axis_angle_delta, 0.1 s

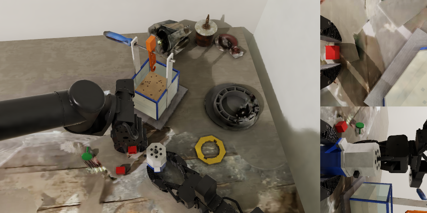R 387 106 34, 54 82 -18, 83 -55 0, 53. L 426 189 19, 1 0 -100, 23 -97 0, 41. Camera 150 59 777, 50 8 -86, 15 -99 0

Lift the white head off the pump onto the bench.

right position: 0.0 0.0 0.0; rotation: 0.84 -0.53 0.14 0.1; gripper: 1.2
left position: -0.1 0.0 0.7; gripper: 4.2
